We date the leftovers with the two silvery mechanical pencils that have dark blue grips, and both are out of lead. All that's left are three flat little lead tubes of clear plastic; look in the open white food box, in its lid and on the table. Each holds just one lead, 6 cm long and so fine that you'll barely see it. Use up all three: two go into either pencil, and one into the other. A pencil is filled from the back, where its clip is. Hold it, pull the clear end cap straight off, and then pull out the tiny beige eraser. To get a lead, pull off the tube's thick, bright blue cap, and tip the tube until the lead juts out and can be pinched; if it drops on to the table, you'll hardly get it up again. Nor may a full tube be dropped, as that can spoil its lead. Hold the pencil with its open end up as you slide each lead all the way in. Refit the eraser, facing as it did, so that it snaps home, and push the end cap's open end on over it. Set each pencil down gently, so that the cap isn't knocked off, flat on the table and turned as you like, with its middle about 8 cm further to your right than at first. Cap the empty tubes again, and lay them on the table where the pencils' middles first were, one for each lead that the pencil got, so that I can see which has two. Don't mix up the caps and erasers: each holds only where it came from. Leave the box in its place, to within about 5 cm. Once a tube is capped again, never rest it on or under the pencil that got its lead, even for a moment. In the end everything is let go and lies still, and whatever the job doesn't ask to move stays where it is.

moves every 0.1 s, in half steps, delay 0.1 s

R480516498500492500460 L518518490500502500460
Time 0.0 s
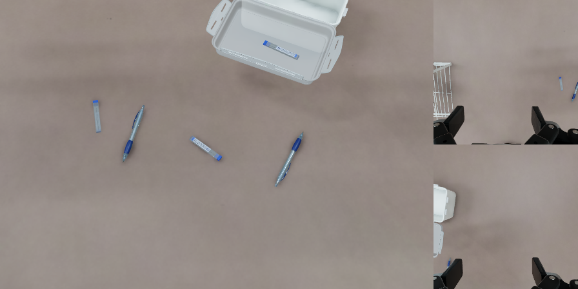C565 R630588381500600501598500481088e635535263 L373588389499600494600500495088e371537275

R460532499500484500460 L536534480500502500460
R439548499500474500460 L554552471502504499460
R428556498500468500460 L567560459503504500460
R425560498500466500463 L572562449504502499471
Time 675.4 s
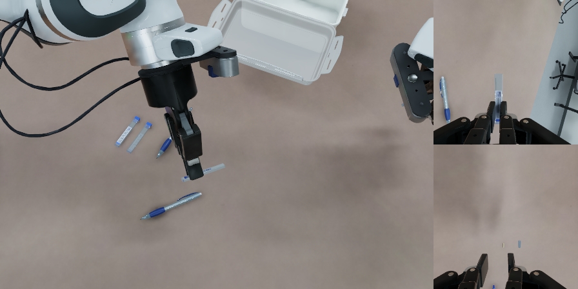C565 R602676350509597521481481596029e633534259 L498658308525571434529429436010e385557303

R426462465516492497500
R417460463517490496500
R433464467515492496500
R430464470516490497500
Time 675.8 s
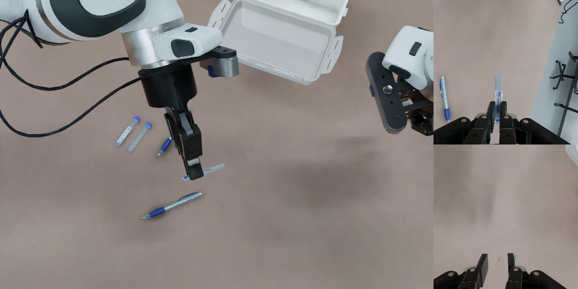C565 R590672346509596527476476594029e633534256 L498658308525571434529429436010e385557303

R427460475519490497500
R417458476522488495500
R431464480517490496500
R428464480519488497500
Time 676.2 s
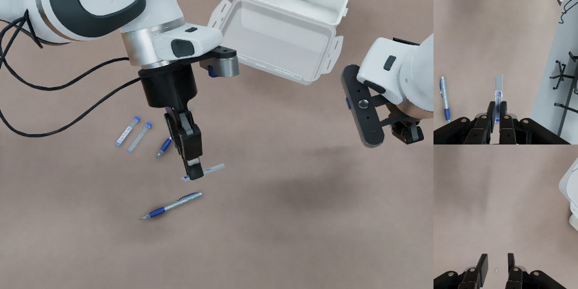C565 R580669343510594533471470591029e632533253 L498658308525571434529429436010e385557303

R424466481521484498500
R414464478524480498500
R431470480520484499500
R425472477521480500500
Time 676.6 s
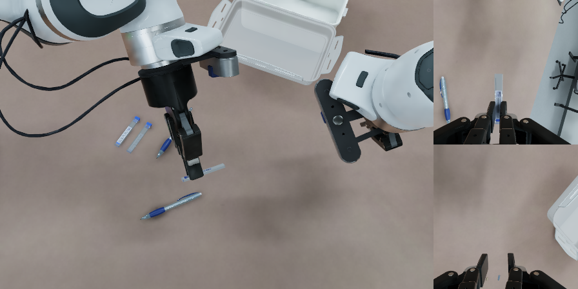C565 R569666340508591541463464586029e631533252 L498658308525571434529429436010e385557303

R423474476523476502500
R418478475524474503500
R408482468525466508500
R399486464526460509500
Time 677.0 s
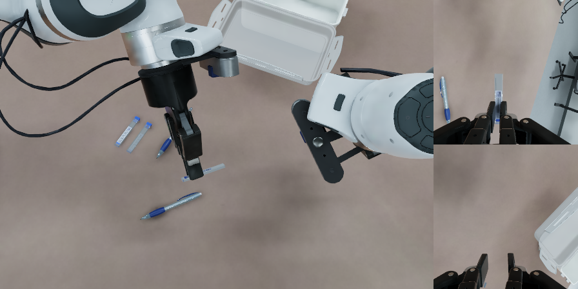C565 R559662337503586551454457577029e629534251 L498658308525571434529429436010e385557303

R420494470518468509500
R418500467518466509500
R406502466519460510500
R422506472515468508500
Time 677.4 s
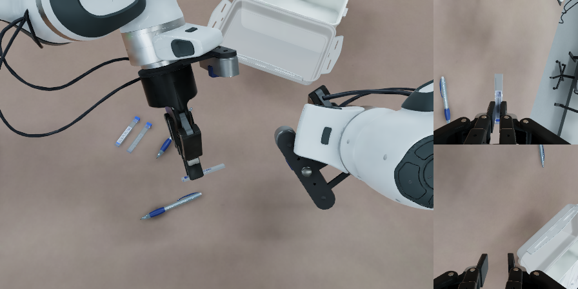C565 R548660334492580560443447563029e628534250 L498658308525571434529429436010e385557303

R415512464512468508500
R407512461512466508500
R411512463511468509500
R403514456506474508500
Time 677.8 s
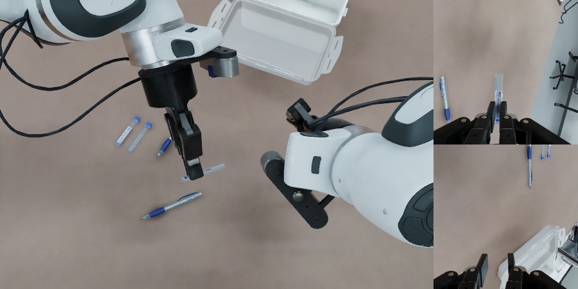C565 R539659331481573565435441548029e626534251 L498658308525571434529429436010e385557303

R400514453502480506500
R399512454502482506500
R422512463501488504500
R433514467500492503500
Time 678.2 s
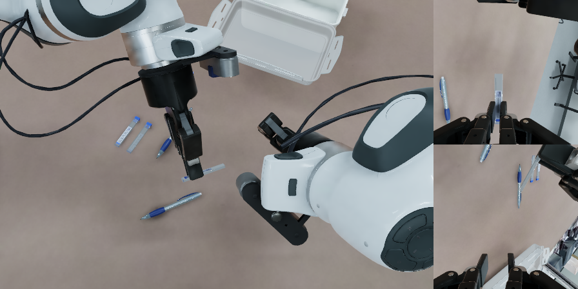C565 R527658326474571565432438540029e621535253 L498658308525571434529429436010e385557303

R441514471
R444514471
R447514468
R453516469
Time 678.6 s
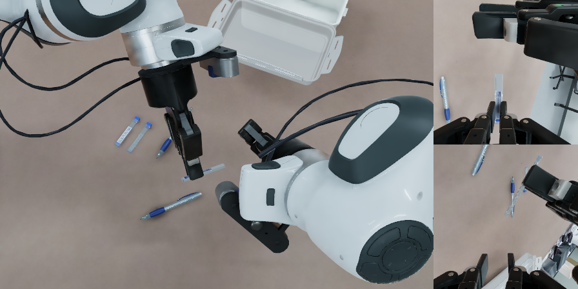C565 R520658324472570565432437538029e618536254 L498658308525571434529429436010e385557303

R461516473
R471516478
R474514478
R474514478
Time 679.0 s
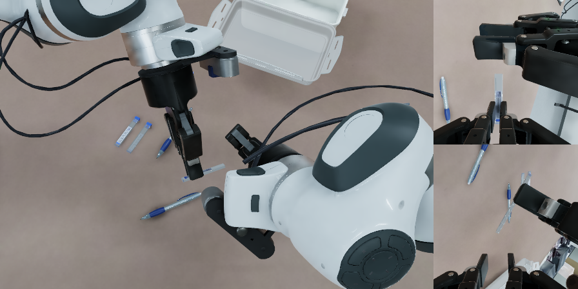C565 R516658322472570565433437538029e616536255 L498658308525571434529429436010e385557303

R472514476
R469514476
R474514478
R478514480
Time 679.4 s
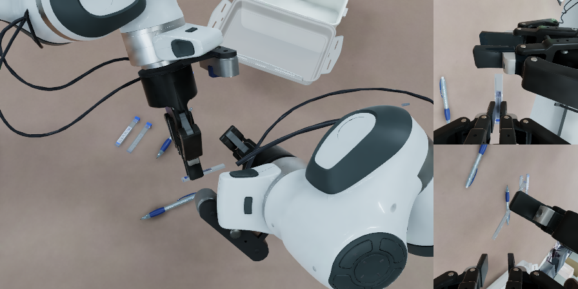C565 R514658321472570565433437539029e615537255 L498658308525571434529429436010e385557303

R482514481
R486514483
R487514482
R487514482
R489512483
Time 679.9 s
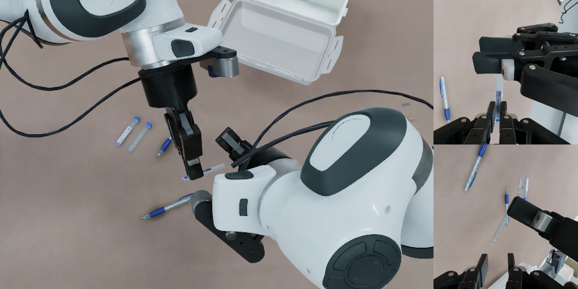C565 R512659320472570565432437539029e614537256 L498658308525571434529429436010e385557303

R492510491
R497504497
R500502503
R503498503
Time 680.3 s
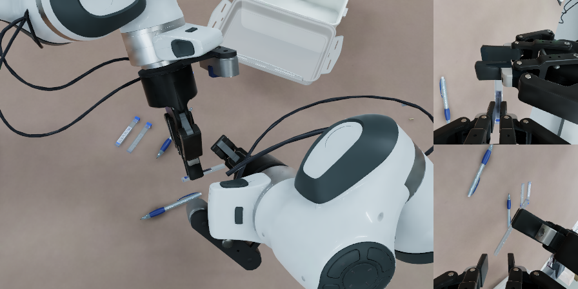C565 R511660318471571564432438538029e613537256 L498658308525571434529429436010e385557303

R503498503
R503498503
hold
hold
hold
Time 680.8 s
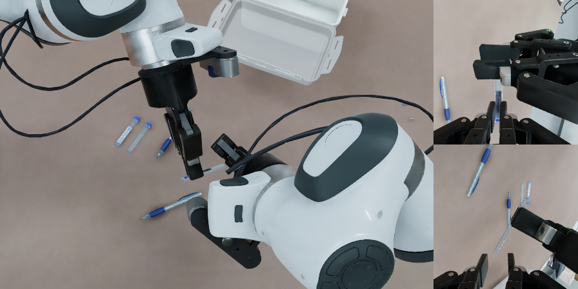C565 R511660319471571564432438538029e613537256 L498658308525571434529429436010e385557303

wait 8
L500496500498500507500
L500490500495500512500
L500486500491500518500
L500484503491502521500
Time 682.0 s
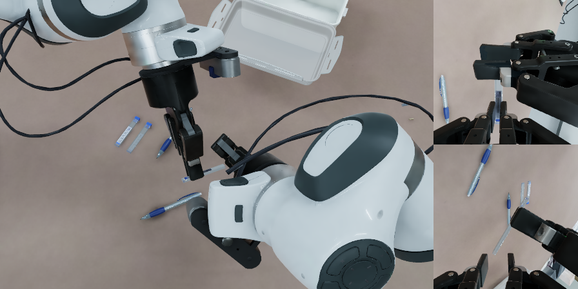C565 R511660319471571564432438539029e613537256 L498658307523571433532430437010e386557303

L501482504490502522500
L502484506488502520500
L504486505487502522500
L505488506485502520500
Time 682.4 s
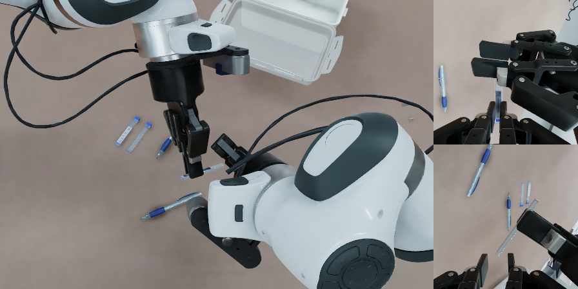C565 R511660319471571564432438539029e613537256 L498655307516571432540432439010e389558303

L507490505485502520500
L508490506485502520500
L508490506485502520500
L511490507485502520500
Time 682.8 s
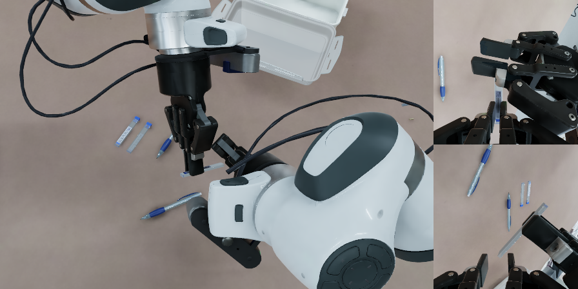C565 R511660319471571564432438539029e613537256 L498653307508570429547434441010e393561304

L514488507484502519500
L517488504484502519500
L517492504488502513500
L517498501491502508500
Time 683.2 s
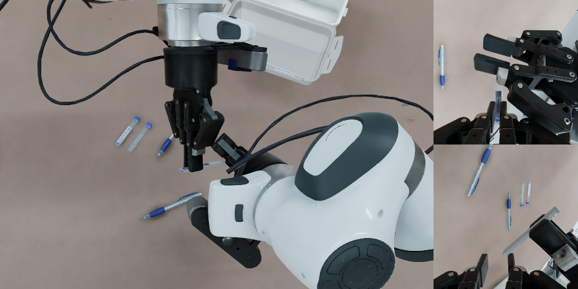C565 R511660319471571564432438539029e613537256 L498651308501567426554437444010e397565306

L514502501491500502500
L512502498493500501500
R498496501 L510502497493500501500
R498496501 L509500495494502500500
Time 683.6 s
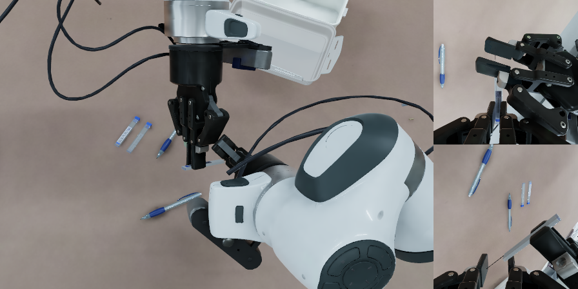C565 R511660319471571564432438539029e613537256 L498651309500566425555437445010e399567307

R498496501 L510500497
R498496501 L509502498
R498496501 L509502498
R498496501 L507502496
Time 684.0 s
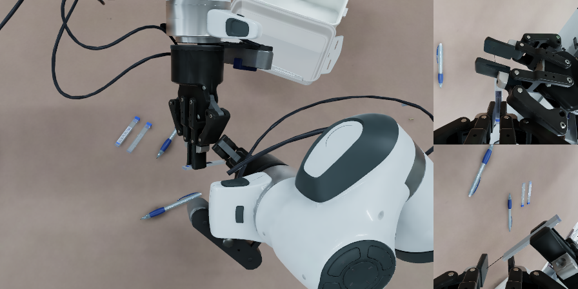C565 R511661319471571564432438539029e613537256 L499651309499564423555436446010e400568308

R498494501 L506500498
R497494503 L505500496
R497494503 L505500496
R497494503 L505500496
R497496503 L505502496
R497496503 L503506495502500493500
R497496503 L502510493506500485500
R498496504 L499516493509500479500
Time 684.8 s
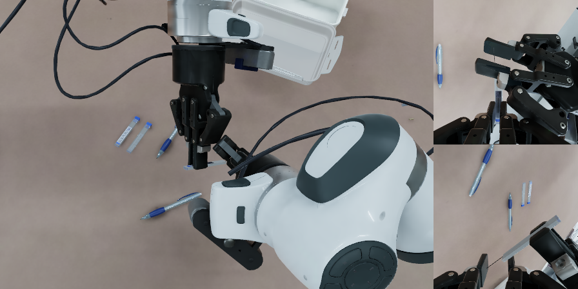C565 R512661318471571564432438539029e613537256 L499651309499564423555436446010e400569308

R501496504 L495518491511500473500
R501492507 L490518488512498471500
R502492509 L481516484512498471500
R503490510 L477514482512498474500
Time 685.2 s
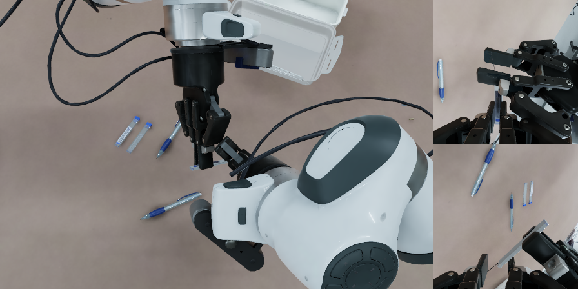C565 R512661318472572564432438539029e613537256 L501653310505566425548433444010e398568308

R507492512 L475514479512500474500
R512494514 L472514479512500474500
R514496514 L472514479512500474500
R516498516 L471516478512500474500
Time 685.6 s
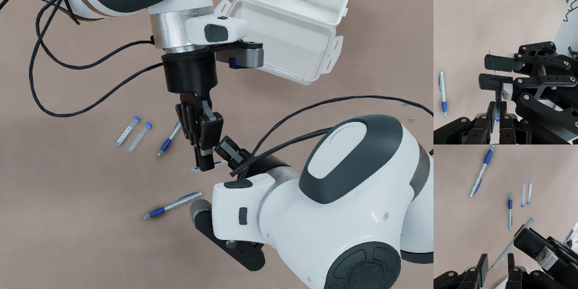C565 R512660318471571564432438538029e613537256 L502656310516569429538430440010e392564307

R519498516 L469516479513500476500
R519502510500506506500 L468512480510500484500
R519506505496510508500 L468508480507500489500
R521508500495516512500 L467504483505500496500
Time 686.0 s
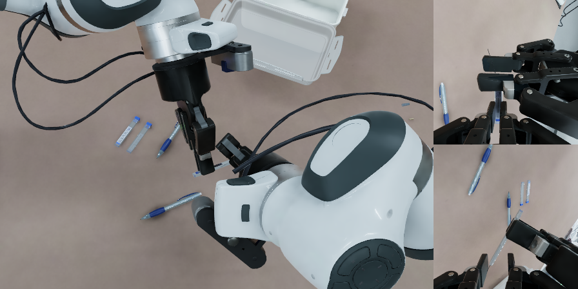C565 R512660319470571564433437539029e614537255 L502657309524570432531429437010e388561306

R523508499493520514500 L469502485
R521506498493522516500 L468500487
R522506495491522518500 L468500490
R522506492491524518500 L468502493
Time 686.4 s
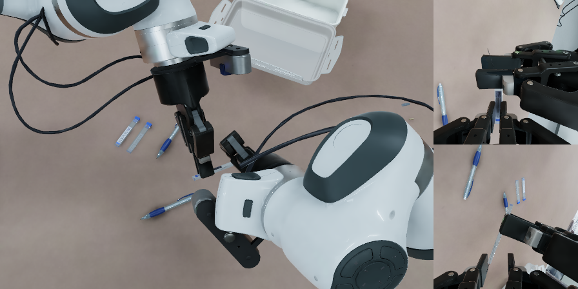C565 R513659319470571564443433547029e614537255 L502658308525570432530428437010e387560305

R524510491491524518500 L472502492
R522512489491524518500 L479504491
R522512486491524518500 L491504492
R521512485491524518500 L500502494
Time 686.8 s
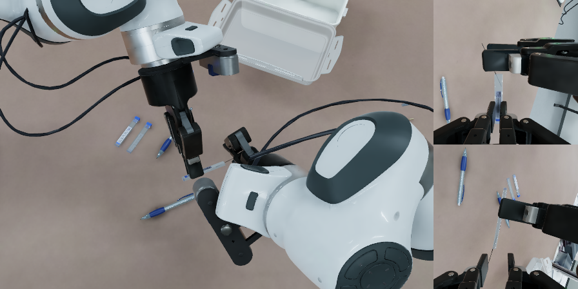C565 R513659318470570564457430556029e615536255 L498658308525571434530430436010e385557303

R521510485491524518500 L506500498
R517510486492520515500 L508500501
R513510484493518514500 L507500502
R507510484495514507487 L507500502
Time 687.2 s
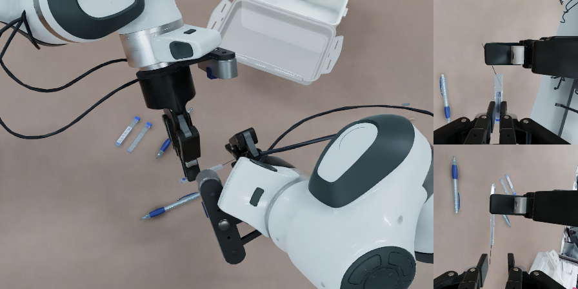C565 R513659317469570564470429564029e616536254 L497658307524571434530430435010e385556302

R503512485497508503487 L507500502
R501512486499506498488 L507500502
R505512491 L507500502
R506512492 L507500502
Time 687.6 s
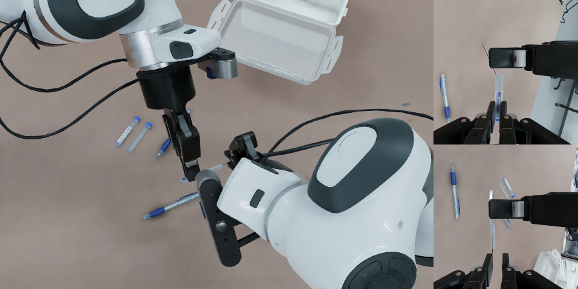C565 R513659316469570564474429566016e616536254 L497658307524571434530430435010e385556302

R506512495499506498500 L507500502
R507512496499506498500 L507500502
R507512496499506498500 L506502500
R507512496 L503502500
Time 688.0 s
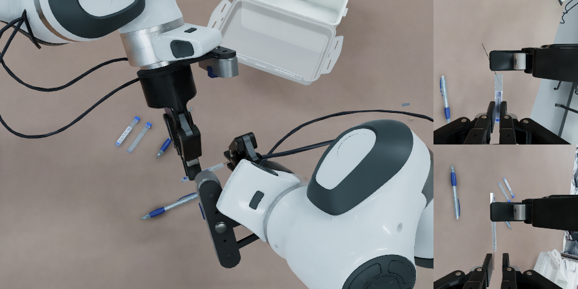C565 R512659315469570564475429566017e616536254 L498658307525571434530430435010e385556302

R507512496
R506512495
R507512496
R506512498
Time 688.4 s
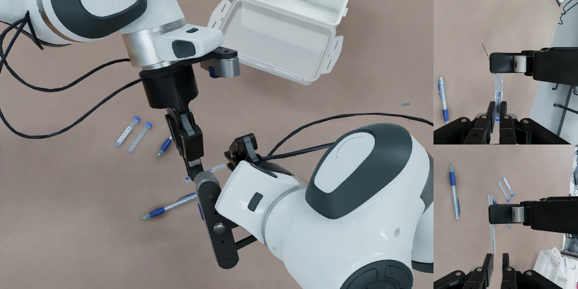C565 R513659315470570565476429566017e615536253 L499658307525570433530429436010e385557303

R504510499
R503508500
R498506501
R498504501
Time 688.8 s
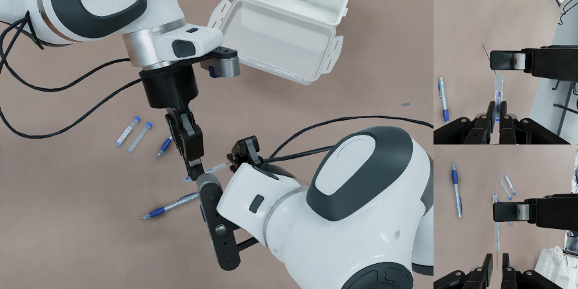C565 R514660315471570565476429566017e615536253 L499658307525570433530429436010e385557303

R497504503
R497502503
hold
R497500503
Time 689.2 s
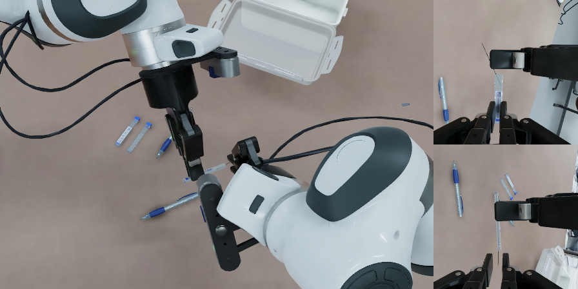C565 R514660314471571564476429566017e615536254 L499658307525570433530429436010e386557303

R497498503
R497498503
R497498503
R497498503
R496498501
R496498501
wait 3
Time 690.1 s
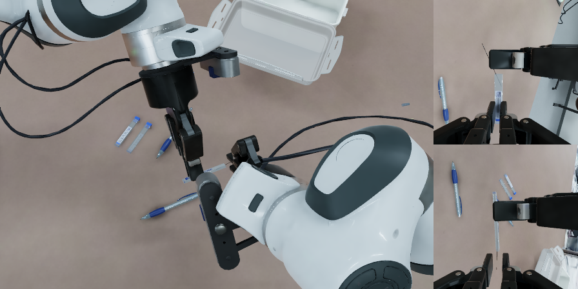C565 R514660315471571564476429566017e615536254 L498658307525570433530429436010e386557303

hold
R501504502501498504500
R503504503502496509500
R505506506504494515500
R508508506503492519500
R512510505502492521500
R515510503501494520500
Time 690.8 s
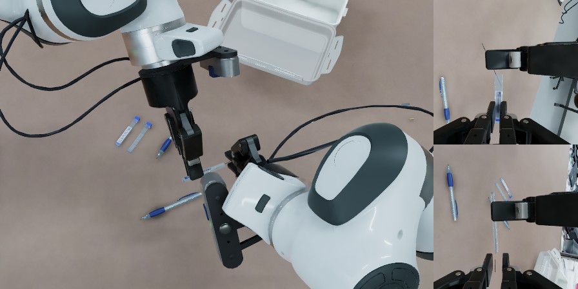C565 R513660316465567565479426564017e615537254 L498658308524571434530429436010e386557303

R520508502501494520500
R518508500503494519500
R518508500503492519500
R521508500503492519500
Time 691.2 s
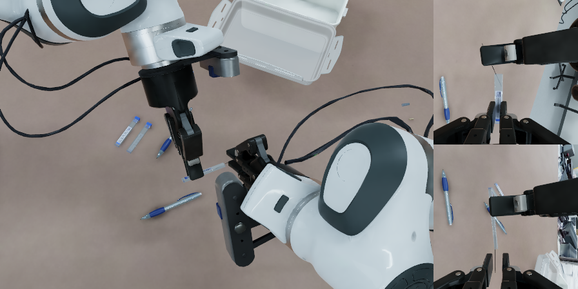C565 R513661317457562565485424563017e615537255 L498658308524571434530430436010e386557303

R521506503504494520500
R522506505504494520500
R522506505504494520500
R522506505504494520500
